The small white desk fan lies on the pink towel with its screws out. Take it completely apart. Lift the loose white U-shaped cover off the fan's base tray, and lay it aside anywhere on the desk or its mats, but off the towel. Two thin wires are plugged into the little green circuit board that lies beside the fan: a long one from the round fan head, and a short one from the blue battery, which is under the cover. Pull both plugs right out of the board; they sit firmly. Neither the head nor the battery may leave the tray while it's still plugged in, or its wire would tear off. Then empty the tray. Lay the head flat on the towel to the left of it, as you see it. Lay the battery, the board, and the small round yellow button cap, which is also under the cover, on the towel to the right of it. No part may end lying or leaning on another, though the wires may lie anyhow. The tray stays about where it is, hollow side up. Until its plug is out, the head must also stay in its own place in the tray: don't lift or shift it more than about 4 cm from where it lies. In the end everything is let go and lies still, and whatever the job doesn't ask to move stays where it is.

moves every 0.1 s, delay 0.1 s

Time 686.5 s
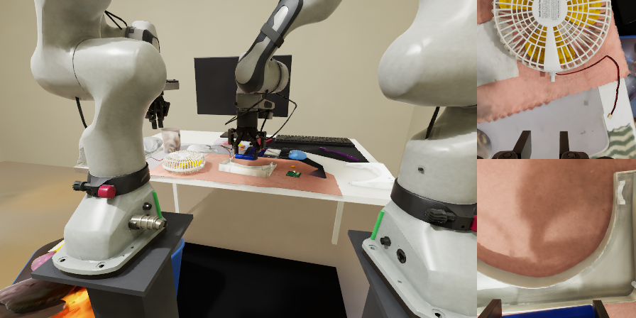C519 R508568449497600494589500455076e575427386 L421543474500600500451500413027e430412373

R499500502
hold
hold
hold
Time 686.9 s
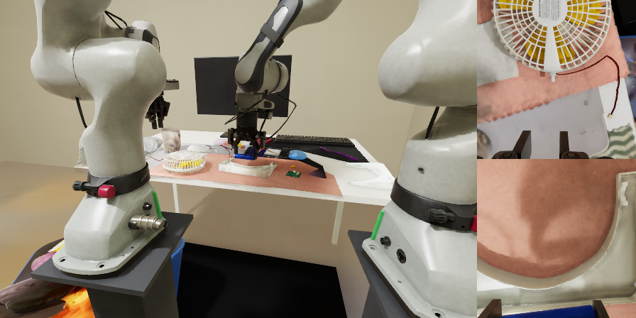C519 R508568449497600494589500454076e576427386 L421543474500600500451500413027e430412373

hold
R515500492
R530501484
R544501476
R556499470
R562494466
R564491465502498498490
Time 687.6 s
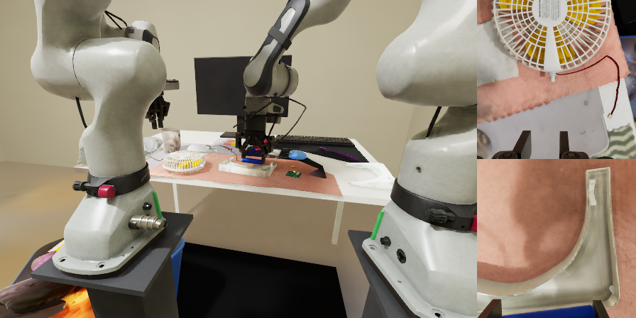C519 R516571445495600492588501453076e579426384 L421543474500600500451500413027e430412373

R565490464503498498490
R564490464503497497490
R565491465503497497490
R565492465503497497490
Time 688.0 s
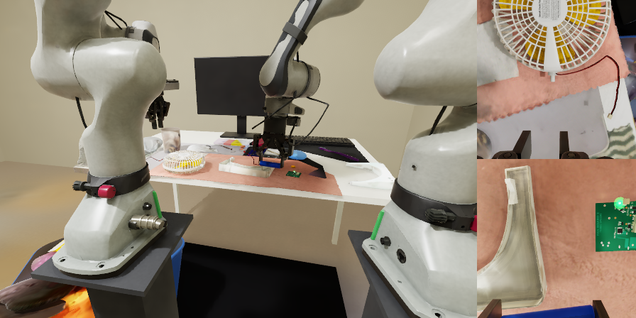C519 R532571436494599490588501453076e582420375 L421543474500600500451500413027e430412373

R564494467504498497490
R563496468504498496490
R552504473504498496490
R541512479504498496490
